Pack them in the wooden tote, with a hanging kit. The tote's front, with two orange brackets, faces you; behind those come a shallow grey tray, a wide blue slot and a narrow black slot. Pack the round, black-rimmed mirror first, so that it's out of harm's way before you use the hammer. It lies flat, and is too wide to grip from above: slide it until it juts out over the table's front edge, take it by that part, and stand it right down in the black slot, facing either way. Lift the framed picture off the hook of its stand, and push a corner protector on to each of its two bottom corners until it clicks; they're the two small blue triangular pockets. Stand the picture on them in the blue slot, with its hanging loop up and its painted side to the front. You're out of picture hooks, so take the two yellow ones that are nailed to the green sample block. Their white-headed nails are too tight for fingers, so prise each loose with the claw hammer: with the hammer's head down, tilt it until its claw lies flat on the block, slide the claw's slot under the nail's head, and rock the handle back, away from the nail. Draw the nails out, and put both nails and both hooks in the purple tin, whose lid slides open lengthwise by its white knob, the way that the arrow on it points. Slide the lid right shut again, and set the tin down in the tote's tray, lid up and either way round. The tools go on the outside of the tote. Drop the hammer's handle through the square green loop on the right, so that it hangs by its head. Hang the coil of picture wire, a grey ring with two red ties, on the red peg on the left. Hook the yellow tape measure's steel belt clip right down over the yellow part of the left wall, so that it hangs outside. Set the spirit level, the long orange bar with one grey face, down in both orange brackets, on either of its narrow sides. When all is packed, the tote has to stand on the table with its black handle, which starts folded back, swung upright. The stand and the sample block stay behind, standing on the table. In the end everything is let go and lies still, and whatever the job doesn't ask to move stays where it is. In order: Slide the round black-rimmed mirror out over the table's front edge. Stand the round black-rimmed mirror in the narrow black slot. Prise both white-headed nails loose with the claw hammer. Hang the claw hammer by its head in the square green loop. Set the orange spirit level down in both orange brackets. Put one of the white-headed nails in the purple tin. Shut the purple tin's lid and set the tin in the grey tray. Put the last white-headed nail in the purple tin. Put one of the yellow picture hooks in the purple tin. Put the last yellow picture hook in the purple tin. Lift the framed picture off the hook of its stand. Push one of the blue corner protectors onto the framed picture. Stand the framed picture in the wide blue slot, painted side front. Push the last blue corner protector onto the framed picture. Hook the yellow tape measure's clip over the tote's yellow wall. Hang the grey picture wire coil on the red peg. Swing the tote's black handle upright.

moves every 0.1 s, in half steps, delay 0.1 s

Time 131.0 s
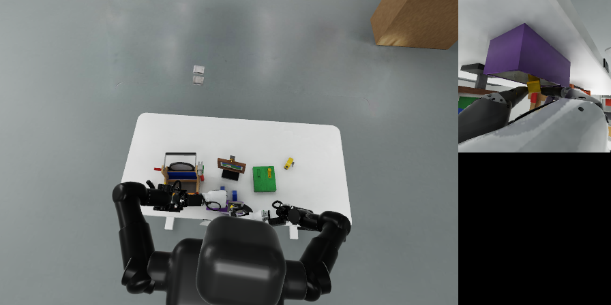C566 R512796310446553565428512431014e598720278 L488795311494600496600506500025e418698299

R499500496 L494504499
L494504499
L494504499
L494504499
L494504499
L494504499
L494504499
L494504499
L494504499
R500502500500500502514 L494504499
R500502500500500502514 L494504499
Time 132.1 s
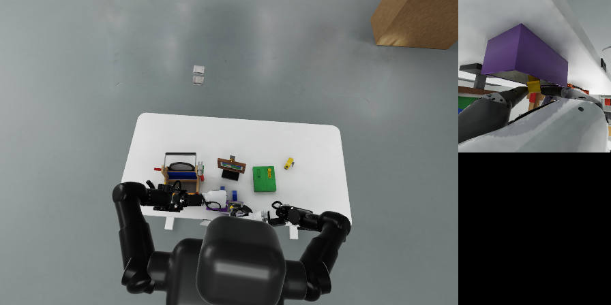C566 R511796309446553565429512431014e598721278 L488795311494600496600506500025e418698299

R500500500500500500510 L494504499
L494504499
L494504499
L494504499
L494504499
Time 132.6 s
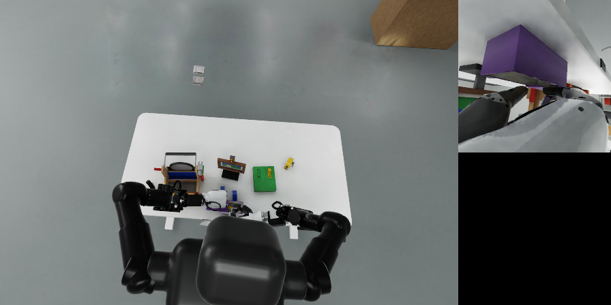C566 R511796309445553565429511431019e598721278 L488795311494600496600506500025e418698299

L494504499
R500474500 L494504499
R500448500 L494504499
R541460530509520505507 L494504499
R581484559519542507507e547508438 L494504499
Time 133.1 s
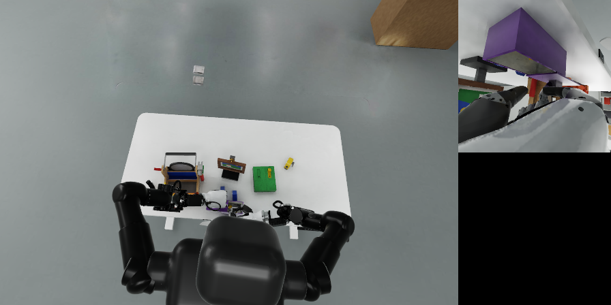C566 R512790310447551567427511433020e601718277 L488795311494600496600506500025e418698299

R600500564515546506506e544516431 L494504499
R598498564507544509505 L494504499
R598496572501544508505 L494504499
R596494575495542509505 L494504499
R593492579489540508505e515508463 L494504499
